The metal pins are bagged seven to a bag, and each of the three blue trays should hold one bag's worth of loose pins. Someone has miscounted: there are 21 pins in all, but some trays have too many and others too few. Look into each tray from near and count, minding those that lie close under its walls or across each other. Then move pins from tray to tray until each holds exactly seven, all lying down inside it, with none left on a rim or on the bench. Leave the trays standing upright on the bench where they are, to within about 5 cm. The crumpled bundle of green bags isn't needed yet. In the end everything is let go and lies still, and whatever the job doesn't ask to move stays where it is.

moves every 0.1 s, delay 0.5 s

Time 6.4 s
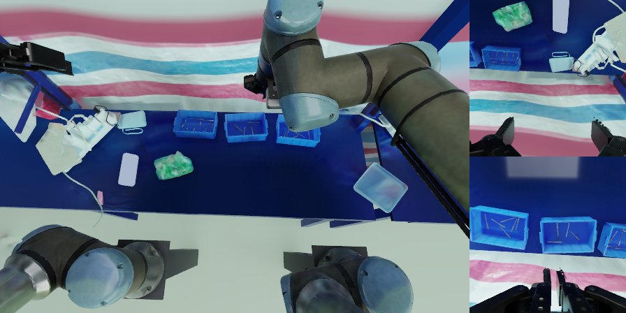C569 R520632350499596527400499499009 L411587333502587549400501502088

R487509504
R487509505
R486509505499499500500
R487508504
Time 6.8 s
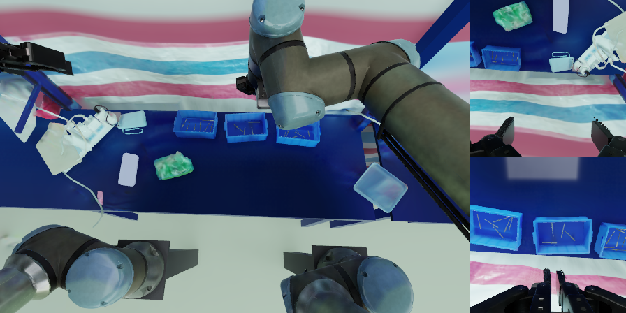C569 R515635351500597526400500499009 L411587333502587549400501502088

R487508504
R487509504499500500500
R487510505
R487510505498500500500
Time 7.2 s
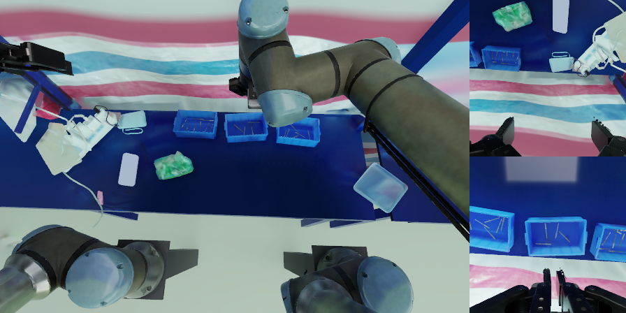C569 R511639352500597524400500500009 L411587333502587549400501502088

R487510504
R487509504
R487509504
R487509505499500500500
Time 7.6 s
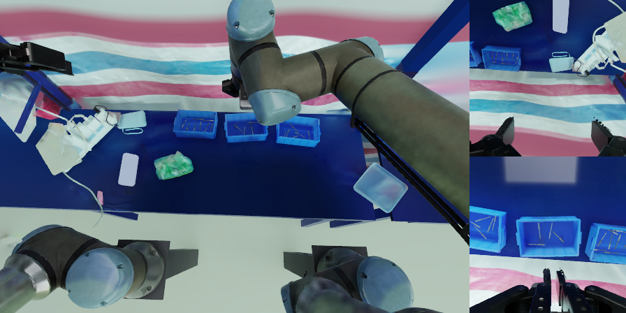C569 R506642354500597522400500499009 L411587333502587549400501502088

R487509505
R487510504
R487510504499500500500
R487510504
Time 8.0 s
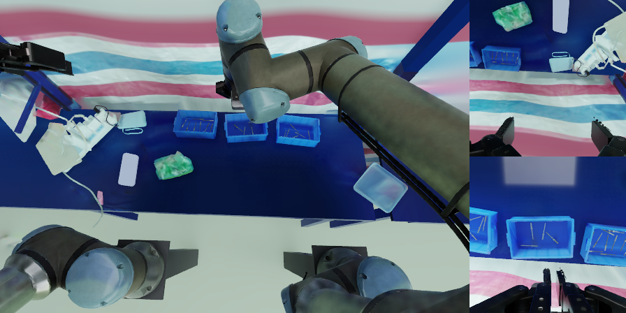C569 R501646355500598521400500499009 L411587333502587549400501502088

R487509504498500500500
R486510504
R486510505
R486511504499499500500
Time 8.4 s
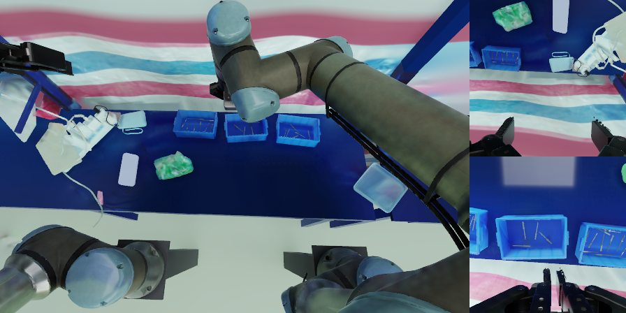C569 R497649357500598520400500499009 L411587333502587549400501502088

R492506503
R492506503
R490508503499500500500
R486510504
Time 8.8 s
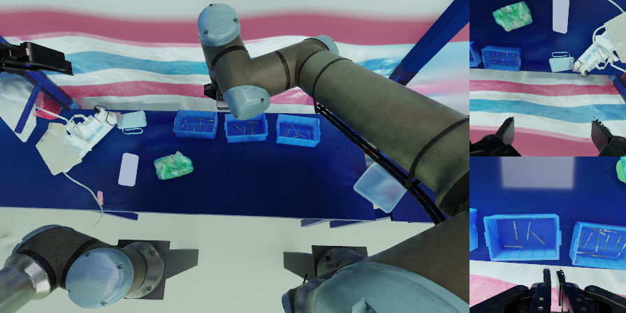C569 R493652358500598518400500499009 L411587333502587549400501502088

R487510504
R487510503499500500500
R487511505
R487510505498500500500
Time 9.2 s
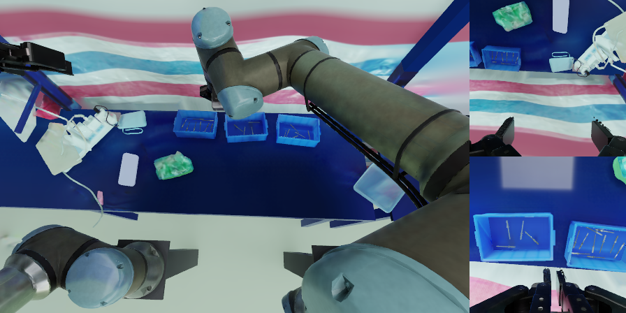C569 R489655359500599517400500498009 L411587333502587549400501502088

R487511504
R490507502
R490508502
R490508504499500500500
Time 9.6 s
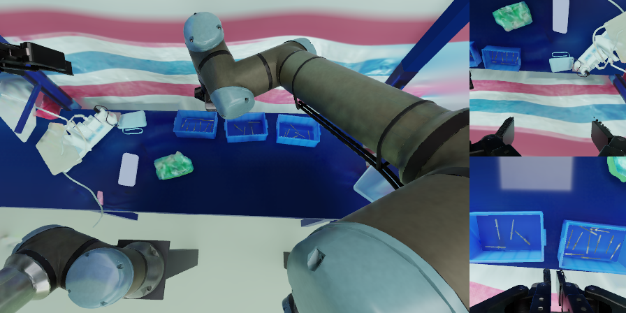C569 R484659361500599516400500498009 L411587333502587549400501502088

R487511505
R487511504498499500500
R487511503
R487510504
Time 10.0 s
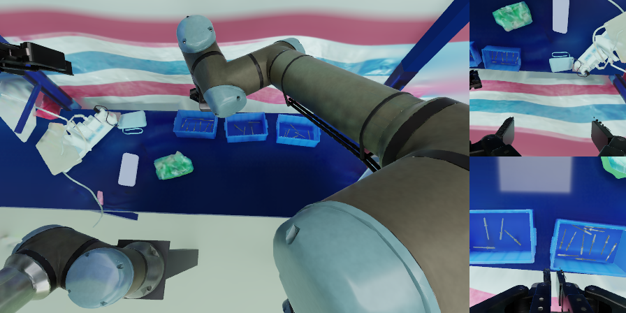C569 R480663362500599514400500498009 L411587333502587549400501502088

R488510503
R489508503499500500500
R491508503
R492507503
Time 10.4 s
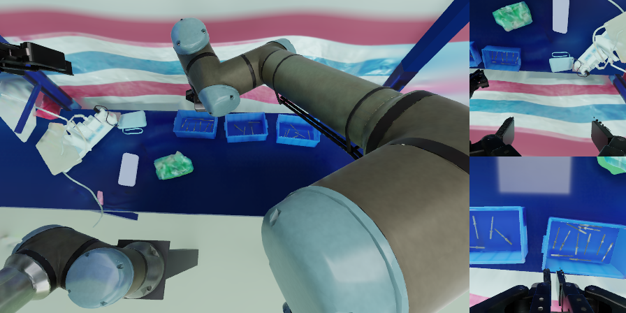C569 R476666363500599513400500498009 L411587333502587549400501502088

R492507502
R492506502
R493506502499500500500
R494505502
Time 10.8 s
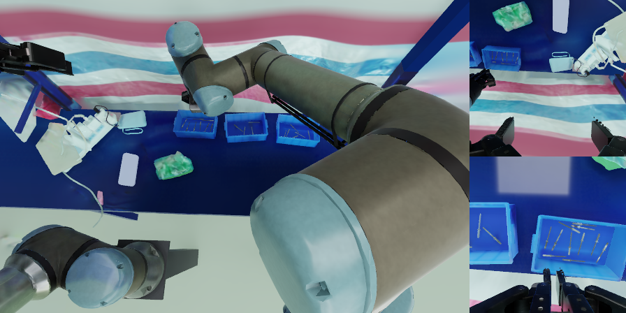C569 R473669365500599512400500497009 L411587333502587549400501502088

R495504502
R495504501
R495504502
R495504501
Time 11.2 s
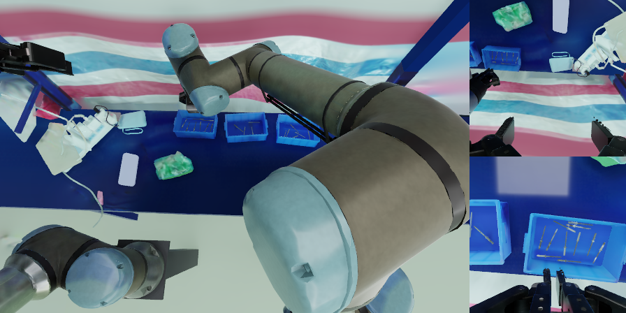C569 R470671365500599511400500498009 L411587333502587549400501502088

R496503502
R497503501
R497502501
R497502501
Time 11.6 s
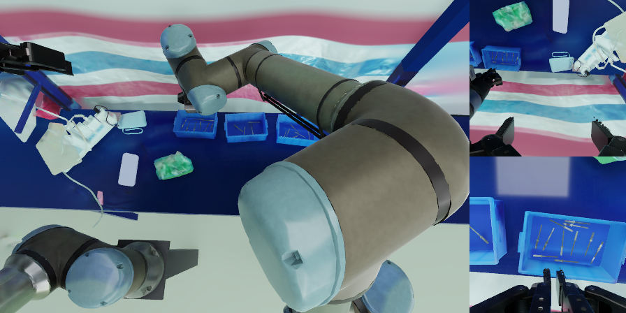C569 R469673366500599511400500498009 L411587333502587549400501502088

R496502501499500500500
R497503501
R497503500
R497503500
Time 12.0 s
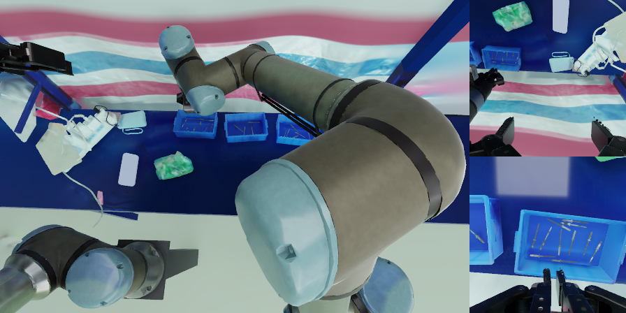C569 R467674366500599511400500498009 L411587333502587549400501502088

R497502501
R497502501
R497502501
R497502501
